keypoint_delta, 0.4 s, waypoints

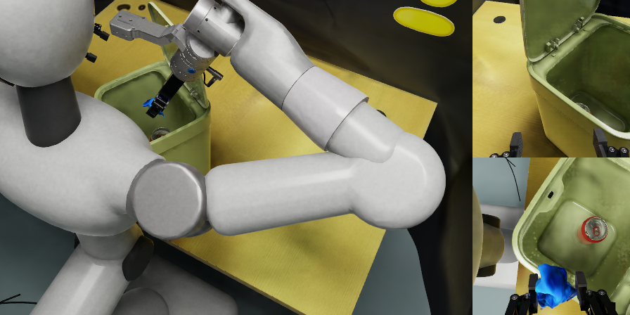R -152 667 602, -49 86 17, 35 1 94, 36. L -320 706 816, 85 50 -18, -21 0 -98, 69. Camera 1049, 0 82 58, 100 0 0

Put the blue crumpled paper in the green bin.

R467497517515508528509494516 L500500500499500495501500504
